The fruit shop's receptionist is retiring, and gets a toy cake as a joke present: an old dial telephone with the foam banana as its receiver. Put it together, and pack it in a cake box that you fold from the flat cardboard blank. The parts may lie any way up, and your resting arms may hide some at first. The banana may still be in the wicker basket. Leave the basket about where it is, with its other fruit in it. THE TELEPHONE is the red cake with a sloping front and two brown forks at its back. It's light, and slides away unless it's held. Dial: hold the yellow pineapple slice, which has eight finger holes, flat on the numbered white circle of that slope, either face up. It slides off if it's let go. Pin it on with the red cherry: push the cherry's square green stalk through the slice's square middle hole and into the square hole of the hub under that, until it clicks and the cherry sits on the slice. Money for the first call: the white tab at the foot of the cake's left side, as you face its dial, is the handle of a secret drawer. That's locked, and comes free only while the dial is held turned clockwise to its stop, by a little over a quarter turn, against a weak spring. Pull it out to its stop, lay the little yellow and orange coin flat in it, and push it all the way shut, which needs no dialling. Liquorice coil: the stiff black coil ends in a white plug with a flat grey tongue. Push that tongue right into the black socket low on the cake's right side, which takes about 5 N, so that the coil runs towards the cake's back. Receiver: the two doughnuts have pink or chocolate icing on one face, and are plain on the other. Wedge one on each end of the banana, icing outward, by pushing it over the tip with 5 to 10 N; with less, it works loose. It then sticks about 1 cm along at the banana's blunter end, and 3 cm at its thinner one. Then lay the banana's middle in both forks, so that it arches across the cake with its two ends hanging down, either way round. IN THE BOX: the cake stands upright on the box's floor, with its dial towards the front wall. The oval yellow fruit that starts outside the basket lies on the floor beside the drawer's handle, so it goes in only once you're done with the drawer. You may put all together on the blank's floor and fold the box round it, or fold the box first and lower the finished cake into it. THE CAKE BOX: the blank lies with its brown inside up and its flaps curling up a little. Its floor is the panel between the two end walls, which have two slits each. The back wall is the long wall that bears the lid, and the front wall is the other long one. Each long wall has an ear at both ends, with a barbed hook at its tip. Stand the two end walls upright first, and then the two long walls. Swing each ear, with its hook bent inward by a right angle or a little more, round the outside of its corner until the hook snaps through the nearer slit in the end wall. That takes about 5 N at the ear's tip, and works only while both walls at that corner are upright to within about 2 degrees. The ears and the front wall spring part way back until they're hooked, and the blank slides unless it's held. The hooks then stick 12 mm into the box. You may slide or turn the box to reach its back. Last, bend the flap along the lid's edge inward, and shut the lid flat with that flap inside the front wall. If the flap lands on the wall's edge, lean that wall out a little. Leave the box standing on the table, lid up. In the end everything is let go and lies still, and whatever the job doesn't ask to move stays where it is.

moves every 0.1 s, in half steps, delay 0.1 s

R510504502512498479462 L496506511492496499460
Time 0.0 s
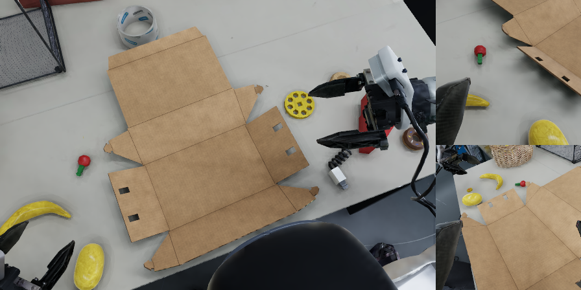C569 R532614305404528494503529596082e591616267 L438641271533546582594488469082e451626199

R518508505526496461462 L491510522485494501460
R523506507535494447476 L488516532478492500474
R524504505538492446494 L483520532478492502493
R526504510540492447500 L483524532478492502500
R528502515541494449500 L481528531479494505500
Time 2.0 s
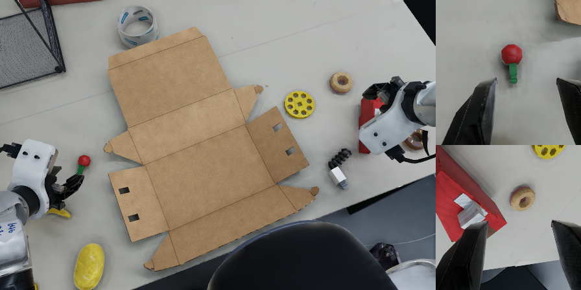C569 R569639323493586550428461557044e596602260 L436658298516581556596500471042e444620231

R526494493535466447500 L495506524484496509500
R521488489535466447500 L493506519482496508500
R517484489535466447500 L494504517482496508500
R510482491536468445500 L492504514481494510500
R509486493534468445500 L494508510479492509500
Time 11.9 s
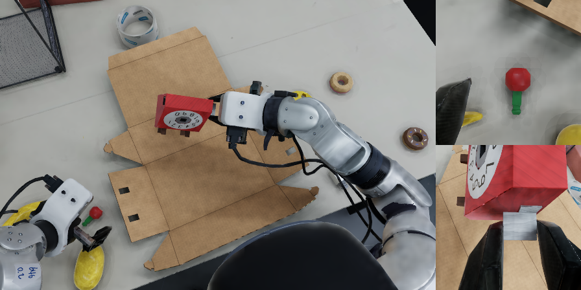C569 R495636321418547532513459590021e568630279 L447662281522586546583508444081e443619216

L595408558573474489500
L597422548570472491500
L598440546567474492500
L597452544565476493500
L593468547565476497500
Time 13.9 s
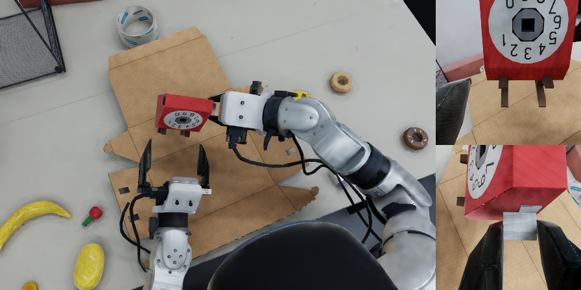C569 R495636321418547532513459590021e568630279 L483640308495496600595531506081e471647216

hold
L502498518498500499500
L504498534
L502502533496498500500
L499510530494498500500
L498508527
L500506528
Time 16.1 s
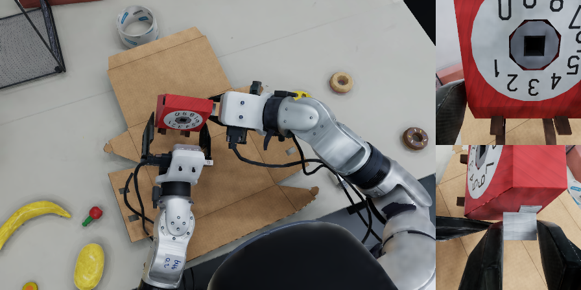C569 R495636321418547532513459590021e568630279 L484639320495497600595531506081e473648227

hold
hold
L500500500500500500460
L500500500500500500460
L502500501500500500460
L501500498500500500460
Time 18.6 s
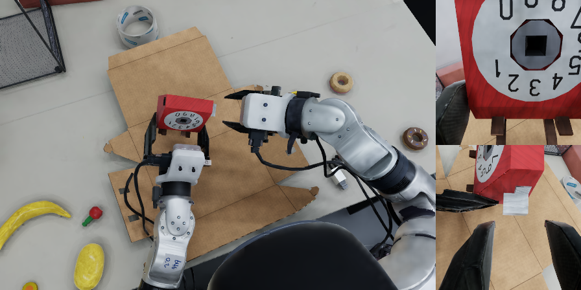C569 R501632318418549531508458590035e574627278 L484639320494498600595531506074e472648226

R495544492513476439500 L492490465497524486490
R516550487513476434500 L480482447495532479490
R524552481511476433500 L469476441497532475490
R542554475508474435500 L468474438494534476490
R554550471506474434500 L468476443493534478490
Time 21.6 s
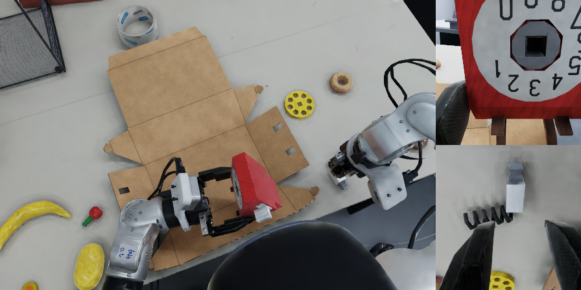C569 R557658299496599511411501455035e588594273 L517641284597497524523483404074e462643228

L496502500
hold
hold
hold
hold
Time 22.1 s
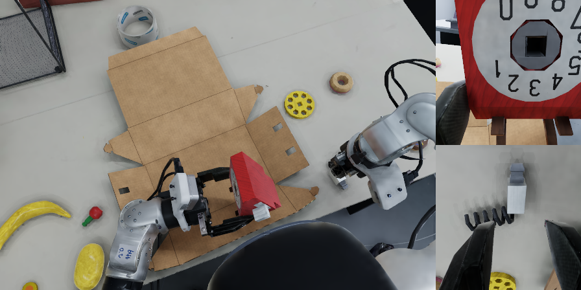C569 R557658299496599511411501455035e588594273 L516641284597496525524481405074e462643228

hold
R503518499498498499500
R503532499
R502532501
R499526502
R499524502
R498524499
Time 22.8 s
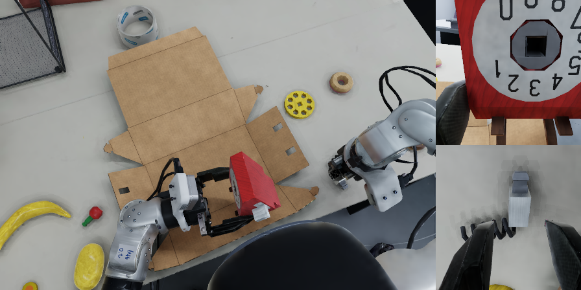C569 R558663299496599510411501455035e588596274 L516641284597496525524481405074e462643228

R500518500501498498500
R500516500
R499518497
R499520497
R499518497
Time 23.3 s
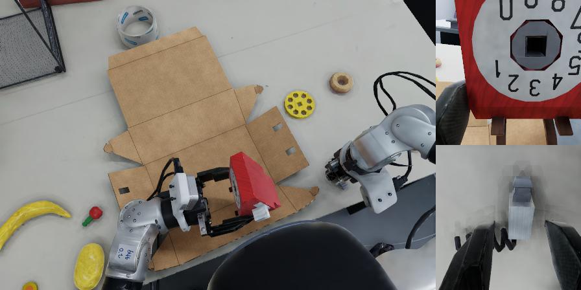C569 R557667299496599511411502454035e588598274 L516641284597496525524481405074e462643228

R498514499
R501508498
R501506498
R501504496
hold
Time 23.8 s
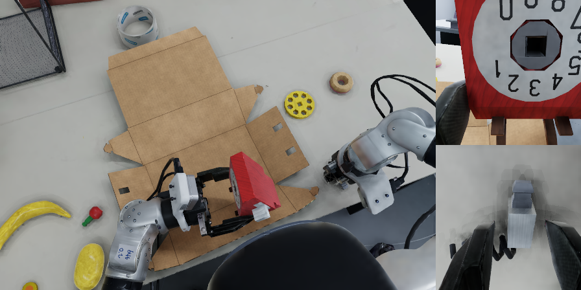C569 R557669299496599511411502454035e588600275 L516641284597496525524481405074e462643228

R499502497
hold
hold
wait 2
R500500500500500500465
R500500500500500500465
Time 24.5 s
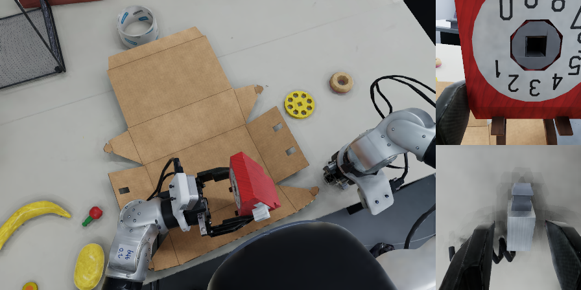C569 R557669299496599510411502454028e588600275 L516641284597496525524481405074e462643228

R500500500500500500479
R500500500500500500485
R500500500500500500485
R499498502500500500485
hold
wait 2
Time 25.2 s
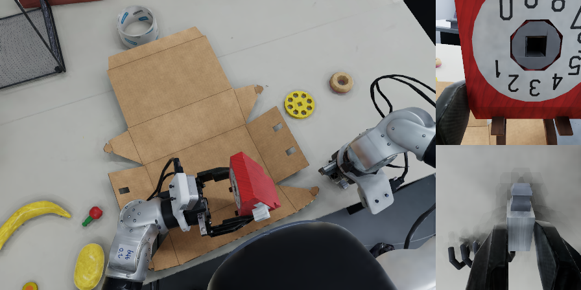C569 R557669299497599511411502454016e588600275 L516641284597496525524481405074e462643228

hold
R500478500
R500458500
R478440496486504520490
R459434491470506538490
R433428496466512549490
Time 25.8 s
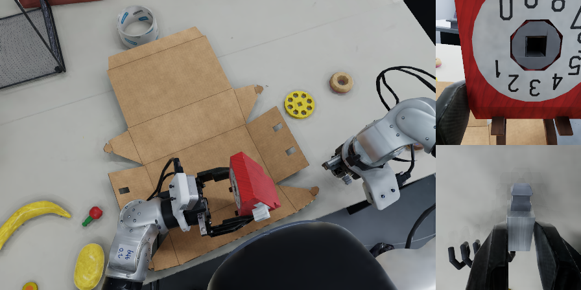C569 R556662299492599507411496455016e587597275 L516641284597496525524481405074e462643228

R418422501470514551490
R403422508475520553490
R402426514478524552490
R398434521480530552490
R393438527482532553490
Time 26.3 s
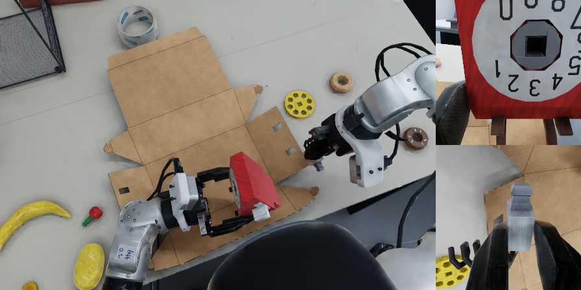C569 R537646301457590493415457470016e583597279 L516641284597496525524481405074e462643228

R389442528482532551490
R386440529481528550490
R391444522478520552490
R396446514474514550490
R419452503474506550490
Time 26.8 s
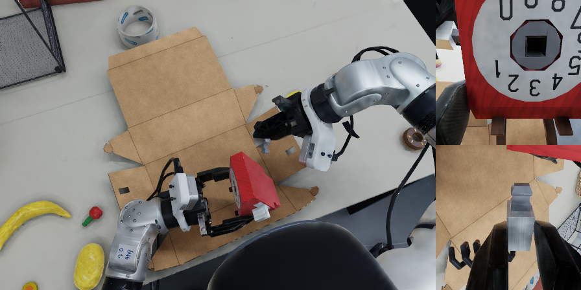C569 R513636306427568492432427493016e578601284 L516641284597496525524481405074e462643228

R438458493474500550490
R465470495484498535490
R484476498493500519490
R493480502499500508490
R494482500499500508490
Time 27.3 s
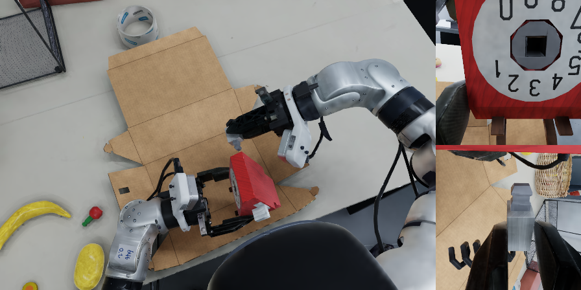C569 R504632306414549485449414504016e574607287 L516641284597496525524481405074e462643228

R496484500500500506490
R494484500500500506490
R496486500
R497490501
R497494501
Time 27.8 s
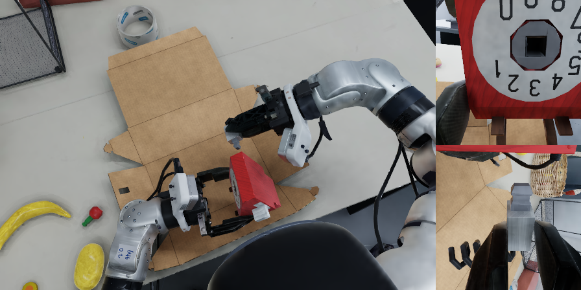C569 R503630306413548485451413505016e574607287 L516641284597496525524481405074e462643228

R499496502
hold
hold
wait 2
R500498494
R502496488
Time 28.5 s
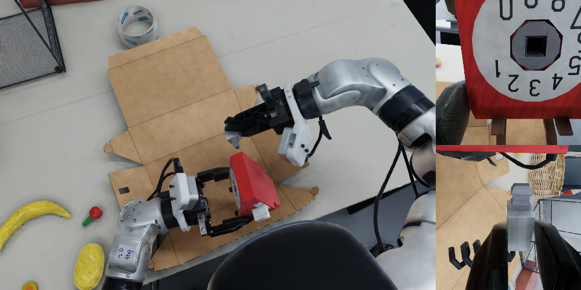C569 R503629306413547485452412505016e574606287 L516641284597496525524481405074e462643228

R502496488
R502498484499500497490
R502498484
R504500484
R502504490
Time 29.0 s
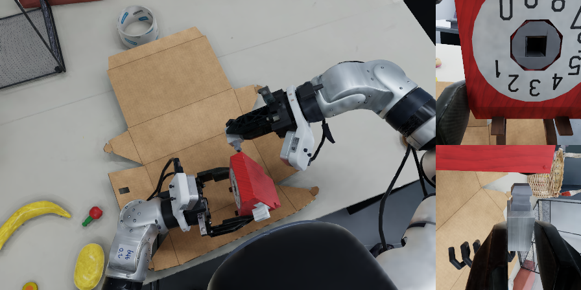C569 R504628304413547486452413504016e576605285 L516641284597496525524481405074e462643228

R501504496
hold
R501504498
R501504498
R501504498
hold
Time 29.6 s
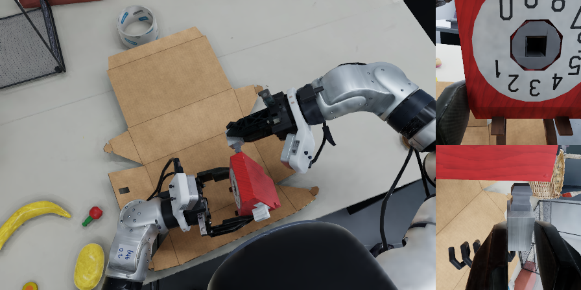C569 R504628303413548486451413505016e577605285 L516641284597496525524481405074e462643228

hold
hold
R501500498
R500500496
R500498494
R501498492
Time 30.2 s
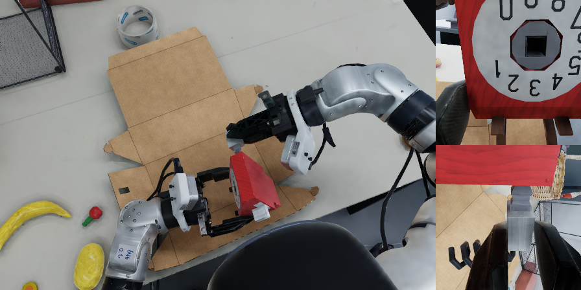C569 R504628302413548486451413505016e577605285 L516641284597496525524481405074e462643228

R503498493
R501498492
R500498489 L499502504
R499498487497498501490 L495504507500496500490
R499498485497496501490 L494504510499494502490
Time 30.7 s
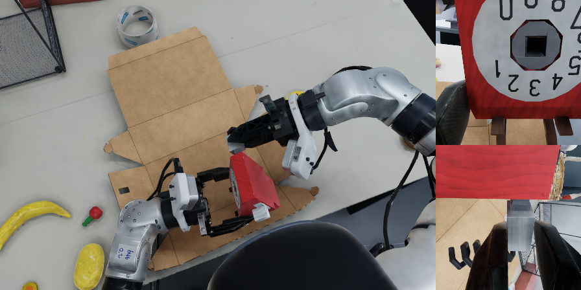C569 R504628300413548486451413505016e579604284 L516641284597496525524481405074e462643228

R498498484497494501490 L493504512499494502490
R499500480499492502490 L493506512497494503490
R499498476499490502490 L492508514497492503490
R501498470499490502490 L492508516497492503490
R501498470499492502490 L493506512497494501490
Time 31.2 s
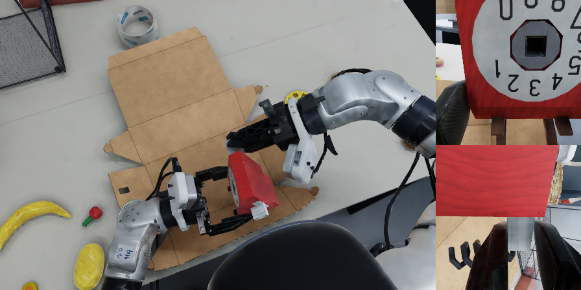C569 R504628298413547484452413505016e579604283 L516641284597496526525481405074e462643228

R502496467499492502490 L492508514497492503490
R503496465499490502490 L492508516497492503490
R500496466499488502490 L492508516497490503490
R499498470499486502490 L491508518497490503490
R500498478500488500490 L494506517497490503490
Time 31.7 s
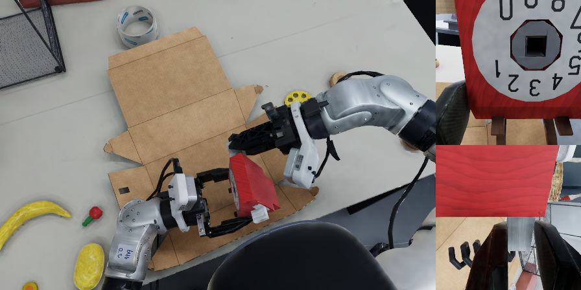C569 R504627297413547487452413506016e581603282 L516641283597495524522482404074e462643228

R501500485500492500490 L495506513497492503490
R502500490500494500490 L498504510499494502490
R502500494 L500504506499496502490
R503502499501498498490 L500502504499498502490
R503502503 L501502503499500502490
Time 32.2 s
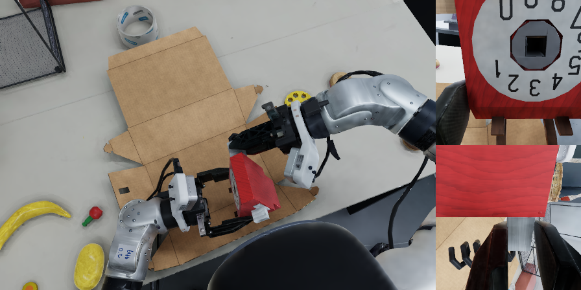C569 R504627298413547486452413506016e581603282 L516641284597495524523482404074e462643228

hold
hold
hold
hold
hold
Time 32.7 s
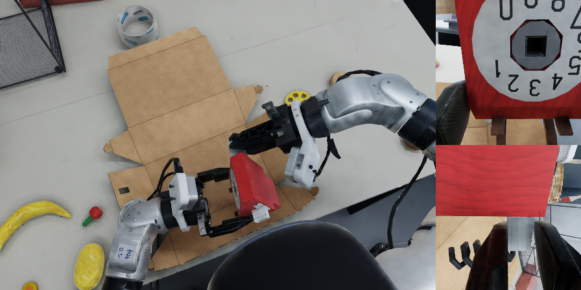C569 R505627298413548486451413506016e581604282 L516641284597496524523481404074e462643228

hold
hold
R504498500500500500540
R508496501500500500540
R529486509500502500540
